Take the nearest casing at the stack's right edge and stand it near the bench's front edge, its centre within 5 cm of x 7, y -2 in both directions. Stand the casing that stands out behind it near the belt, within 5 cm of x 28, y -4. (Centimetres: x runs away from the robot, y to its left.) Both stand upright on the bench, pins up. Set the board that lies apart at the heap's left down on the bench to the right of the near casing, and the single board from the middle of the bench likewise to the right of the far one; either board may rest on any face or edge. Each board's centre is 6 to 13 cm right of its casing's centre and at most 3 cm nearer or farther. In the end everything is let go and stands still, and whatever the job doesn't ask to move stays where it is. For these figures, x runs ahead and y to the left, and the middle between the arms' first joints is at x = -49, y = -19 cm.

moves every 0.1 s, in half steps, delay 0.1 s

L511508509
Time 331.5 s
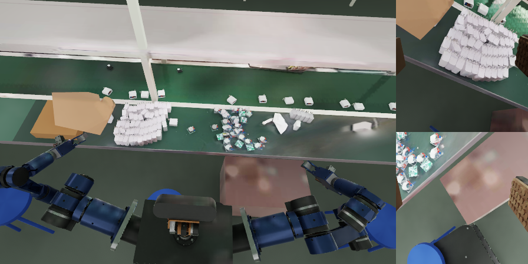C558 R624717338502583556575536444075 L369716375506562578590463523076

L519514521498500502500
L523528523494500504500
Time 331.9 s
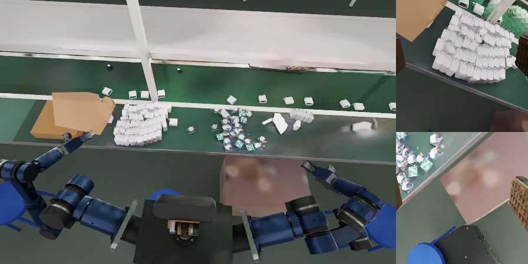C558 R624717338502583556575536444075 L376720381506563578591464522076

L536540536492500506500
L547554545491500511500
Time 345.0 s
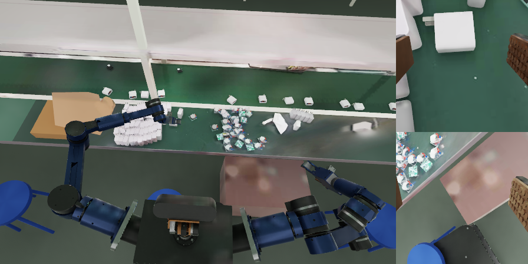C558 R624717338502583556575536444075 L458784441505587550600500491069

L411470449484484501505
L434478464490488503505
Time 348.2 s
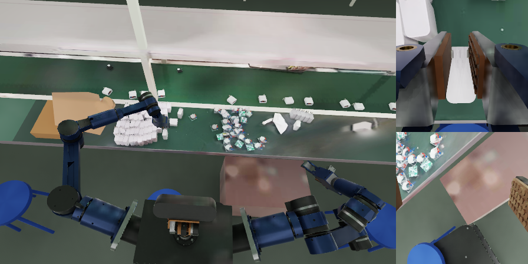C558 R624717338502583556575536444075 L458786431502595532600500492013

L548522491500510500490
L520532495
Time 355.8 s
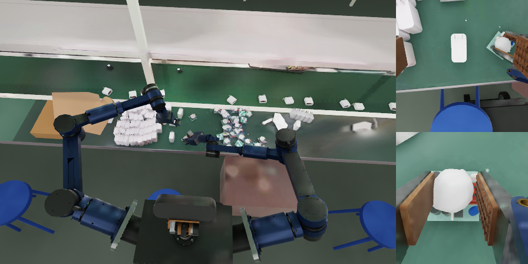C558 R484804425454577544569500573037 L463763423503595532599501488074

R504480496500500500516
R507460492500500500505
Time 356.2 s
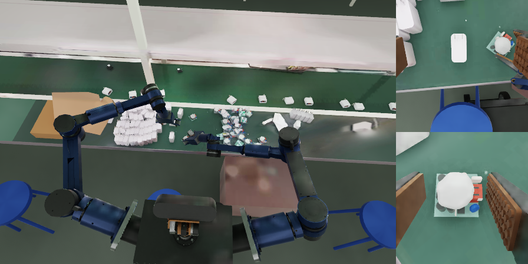C558 R486796422454577544569500573049 L463763423503595532599501488074

R536418474502500500520
R540418469502500500515
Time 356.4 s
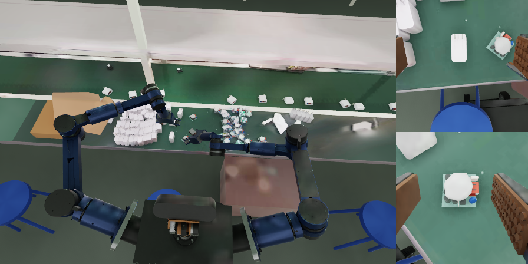C558 R491785418454577544568500573063 L463763423503595532599501488074

R531438478500500500515
R521456487500502502508
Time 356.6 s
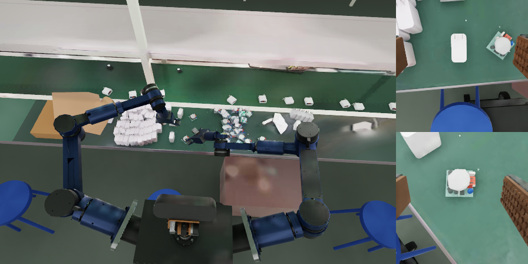C558 R493780416454577544568500573069 L463763423503595532599501488074

R512478493500500502505
R504496500
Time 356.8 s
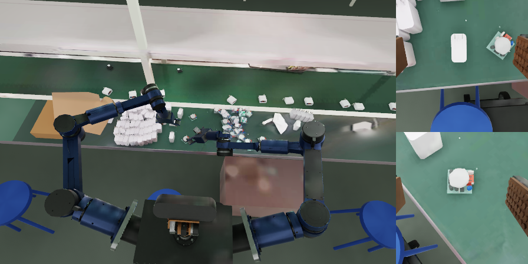C558 R494778415453577544569500573073 L463763423503595532599501488074

hold
hold
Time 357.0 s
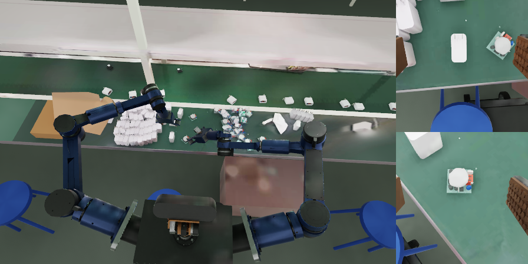C558 R494778415453577544569500573073 L463763423503595532599501488074

hold
hold
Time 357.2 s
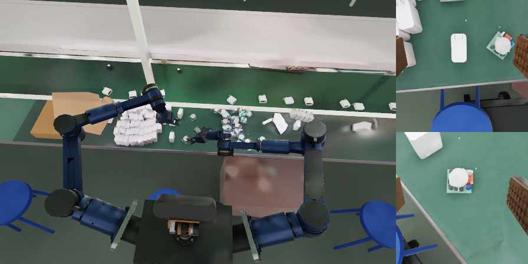C558 R494778415453577544569500573073 L463763423503595532599501488074

hold
hold
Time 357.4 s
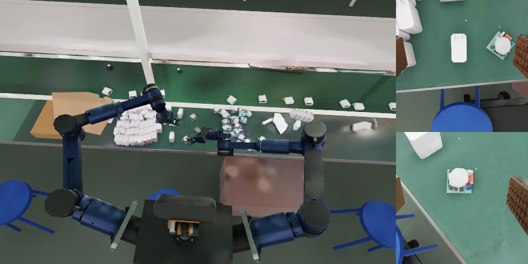C558 R494778415453577544569500573073 L463763423503595532599501488074

hold
hold
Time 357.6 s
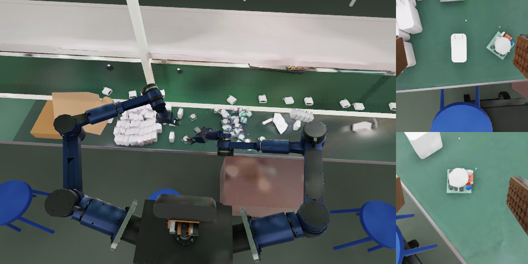C558 R494778415453577544569500573073 L463763423503595532599501488074

hold
hold
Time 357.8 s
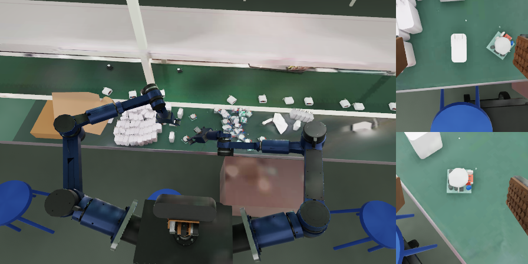C558 R494778415453577544569500573073 L463763423503595532599501488074

hold
hold
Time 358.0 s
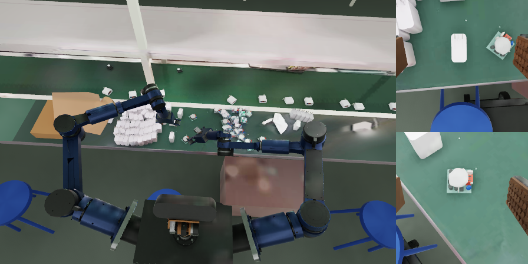C558 R494778415453577544569500573073 L463763423503595532599501488074

done
